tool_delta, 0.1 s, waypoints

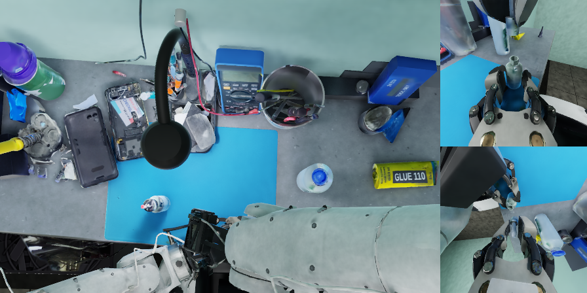R 30 765 -70, 0 100 0, 19 0 98, 16. L 19 855 -76, 91 9 40, 40 -2 -92, 31. Camera 890, -6 99 11, 100 6 0

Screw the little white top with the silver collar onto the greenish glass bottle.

R504496505500500495484 L499500500500500500469
